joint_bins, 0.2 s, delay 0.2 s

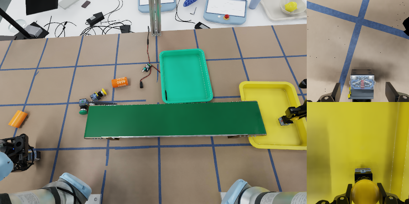R joints 47 -85 124 -130 -89 -42, 415 -574 84, 0 0 -100, 1 -100 0, 40. L joints -31 -87 -145 -38 91 132, 275 581 33, 0 -1 -100, -96 -29 0, 71. Camera 184 -18 792, 41 5 -91, -1 -100 -6

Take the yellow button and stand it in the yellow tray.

128 129 128 127 128 128 1 128 127 128 129 128 128 204
